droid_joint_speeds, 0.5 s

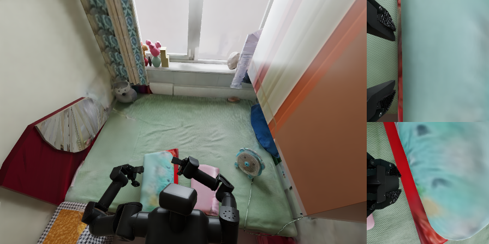R joints -50 -16 65 -99 3 76 53, 437 39 153, 7 35 -93, 98 -20 0, 0. L joints 1 54 -8 -101 -17 20 -77, 361 369 115, 4 -31 -95, -99 -15 0, 82. Camera -72 -18 1429, 65 3 -76, 7 -100 1

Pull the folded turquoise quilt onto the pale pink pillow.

[0.06, 0.07, 0.00, 0.13, 0.02, -0.09, -0.07, 1.00, -0.05, -0.06, -0.09, 0.05, -0.06, -0.01, 0.03, 0.00]
